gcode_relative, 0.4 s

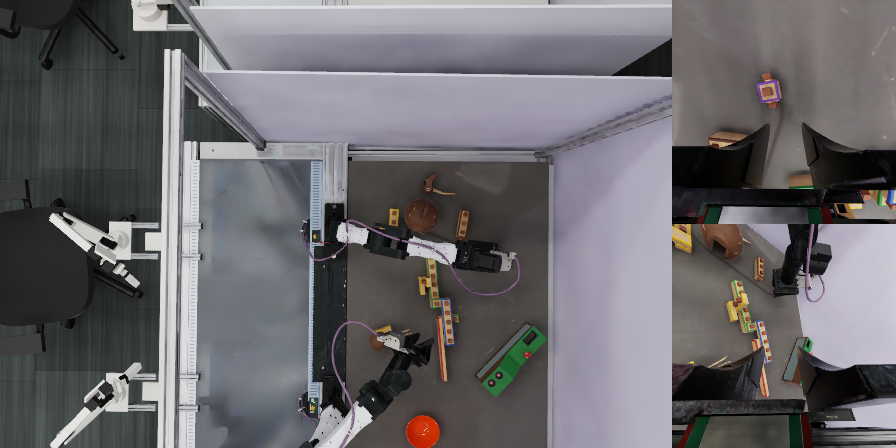R 285 -23 259, 52 78 -35, 70 -15 70, 51. L 502 230 58, 58 1 -81, -5 -100 -5, 48. Camera 56 289 2009, -3 2 -100, 100 1 -3

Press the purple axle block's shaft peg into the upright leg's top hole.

T1 G91 G1 X2.0 Y6.1 Z2.1 A1.9 B-0.7 C-2.8 S52.1
T2 G91 G1 X2.3 Y6.3 Z-5.0 A-0.5 B-1.1 C2.4 S49.4
